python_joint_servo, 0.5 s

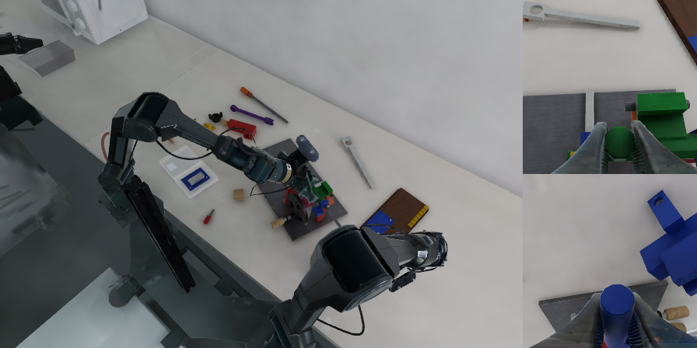R joints -24 100 -53 34 65 72, 267 -300 97, 3 52 -85, -93 34 17, 17. L joints -57 118 -83 53 35 -77, 339 -98 134, 67 -25 -70, -35 -94 0, 18. Camera -153 -356 907, 44 39 -81, 67 -75 0
right.servo_j([-0.416, 1.751, -0.919, 0.591, 1.132, 1.248])
right.gripper.move(0.017)
left.servo_j([-0.986, 2.060, -1.451, 0.926, 0.613, -1.351])
left.gripper.move(0.018)

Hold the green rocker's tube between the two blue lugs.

right.servo_j([-0.404, 1.752, -0.918, 0.611, 1.129, 1.253])
right.gripper.move(0.000)
left.servo_j([-0.987, 2.060, -1.451, 0.923, 0.614, -1.350])
left.gripper.move(0.000)
